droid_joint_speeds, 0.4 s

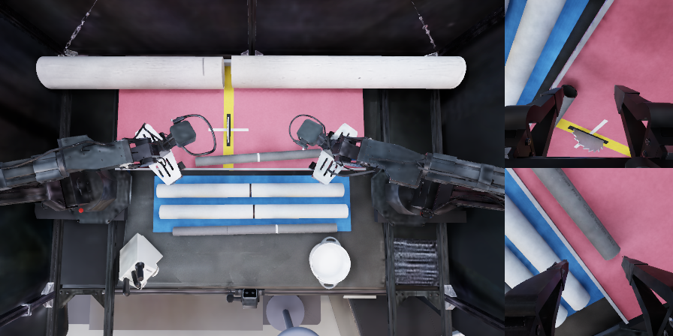R joints -18 -15 38 -3 53 16, 94 -186 124, 10 18 -98, 85 -53 -1, 56. L joints 17 -19 43 3 52 -19, 90 210 125, 11 -20 -97, 83 56 -2, 56. Camera 1 1 861, 8 0 -100, 1 -100 1

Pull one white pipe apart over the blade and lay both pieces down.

[0.52, 0.26, -0.02, 0.09, -0.34, -0.65, 0.14, -0.56, 0.43, -0.17, -0.08, -0.36, 0.59, 0.14]
